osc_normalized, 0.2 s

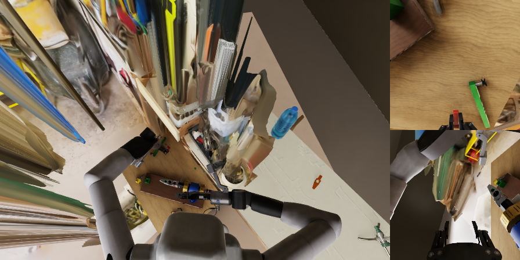R 253 81 183, 3 98 -19, 34 -19 -92, 44. L 547 198 -23, 19 -25 -95, 69 72 -6, 9. Camera 37 12 1202, 47 2 -88, 5 -100 1

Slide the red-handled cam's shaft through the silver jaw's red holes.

[0.000, 0.000, 0.000, 0.000, 0.000, 0.000, -0.26, -0.153, -0.006, 0.002, -0.002, 0.005, 0.081, 1.00]
